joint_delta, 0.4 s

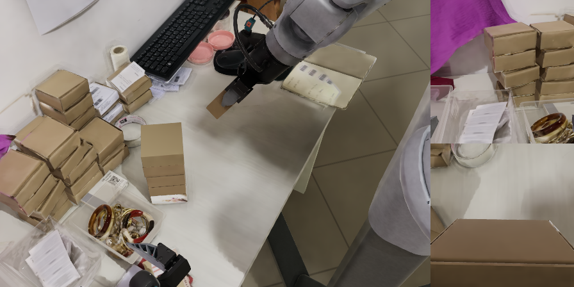R joints 135 41 -159 -131 121 11 -80, 370 -67 175, 50 14 -85, -1 -99 -17, 72. L joints 145 -57 -119 -122 -40 4 -14, 348 348 187, 94 -17 -30, -17 -98 0, 83. Camera 107 471 762, 31 -54 -78, -87 -50 0

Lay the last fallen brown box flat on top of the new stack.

R471545464464295496542489
